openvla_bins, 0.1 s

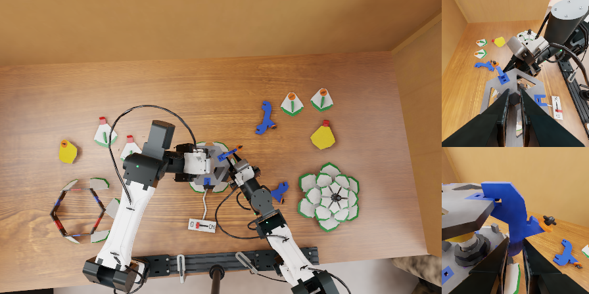R 35 34 955, -49 -81 32, 86 -51 4, 19. L -37 51 864, 77 9 64, -2 99 -13, 16. Camera 1115, 1 -12 -99

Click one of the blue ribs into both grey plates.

127 129 128 128 128 128 0 128 128 128 128 128 128 0
